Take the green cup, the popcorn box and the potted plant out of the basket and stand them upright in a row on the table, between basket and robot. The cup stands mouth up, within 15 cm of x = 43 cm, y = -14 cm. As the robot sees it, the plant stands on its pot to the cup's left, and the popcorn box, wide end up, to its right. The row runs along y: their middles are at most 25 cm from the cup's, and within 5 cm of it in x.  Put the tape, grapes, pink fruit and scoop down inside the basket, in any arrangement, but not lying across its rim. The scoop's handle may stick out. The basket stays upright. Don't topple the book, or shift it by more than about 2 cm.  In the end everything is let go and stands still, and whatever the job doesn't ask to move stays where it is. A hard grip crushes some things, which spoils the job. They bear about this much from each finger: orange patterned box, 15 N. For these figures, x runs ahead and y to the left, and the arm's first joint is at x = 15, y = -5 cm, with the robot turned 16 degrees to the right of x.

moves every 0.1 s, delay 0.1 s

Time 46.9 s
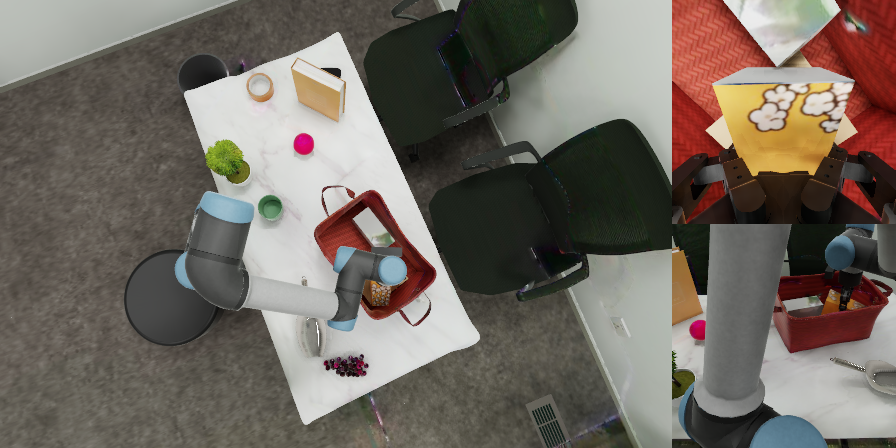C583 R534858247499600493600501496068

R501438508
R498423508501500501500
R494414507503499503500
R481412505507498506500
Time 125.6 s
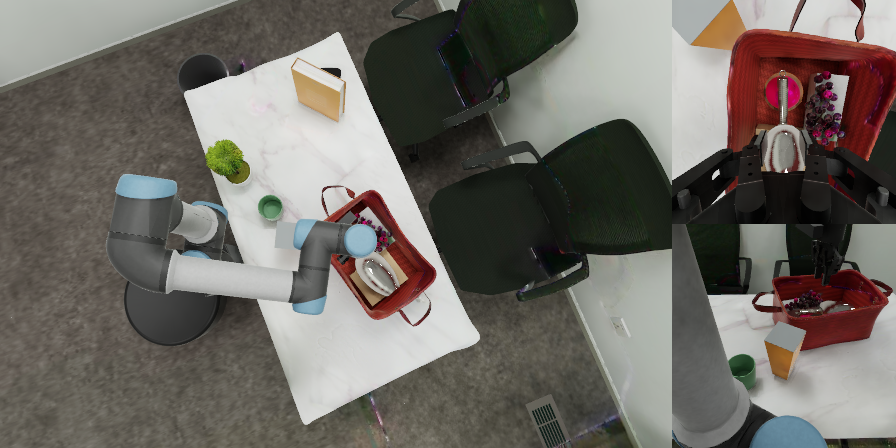C583 R512819269500600500573500568036

hold
hold
hold
hold
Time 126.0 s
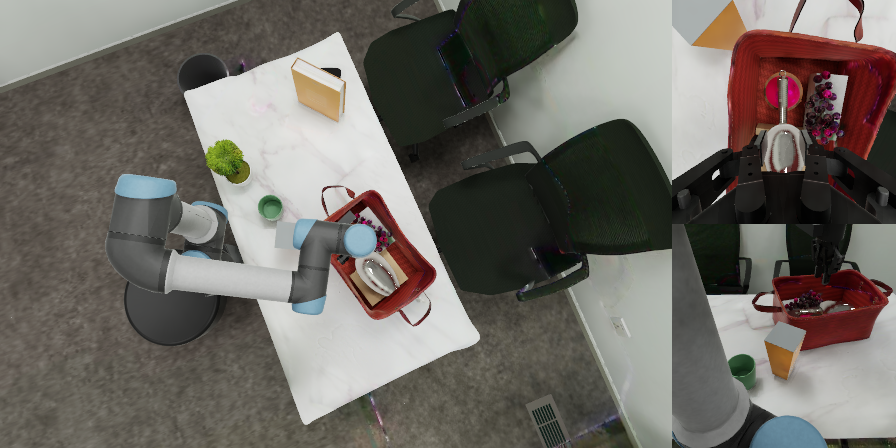C583 R512819269500600500573500568036

hold
hold
hold
hold
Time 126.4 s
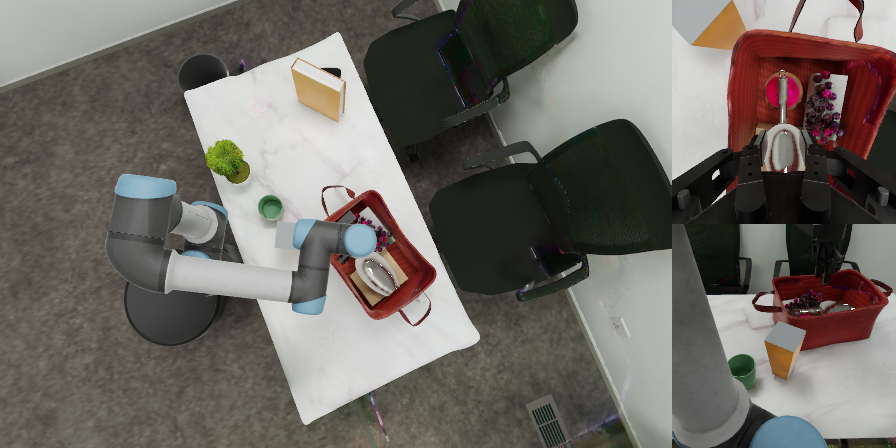C583 R512819269500600500573500568036

hold
hold
hold
hold
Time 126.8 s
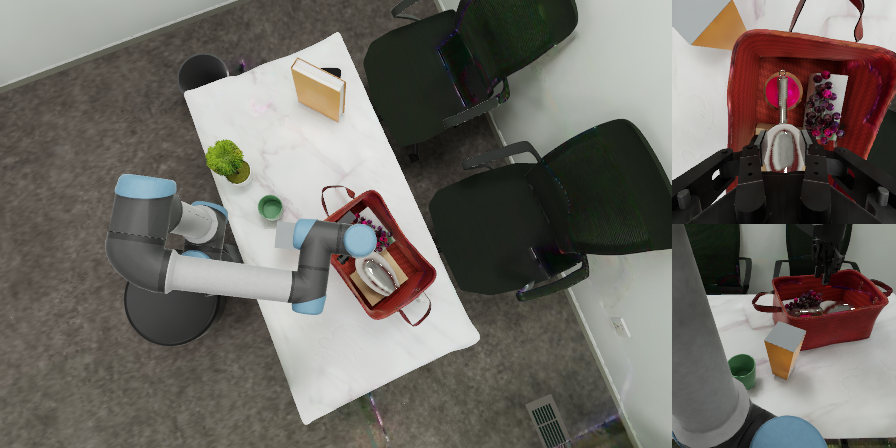C583 R512819269500600500573500568036

hold
hold
hold
hold
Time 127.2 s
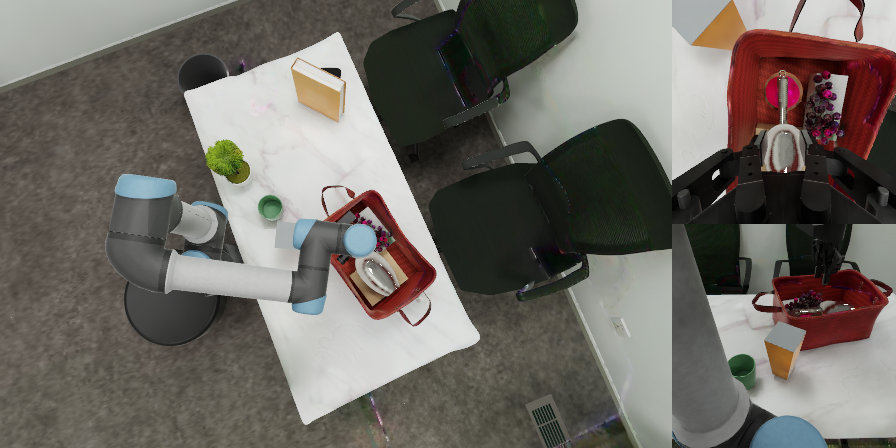C583 R512819269500600500573500568036

done
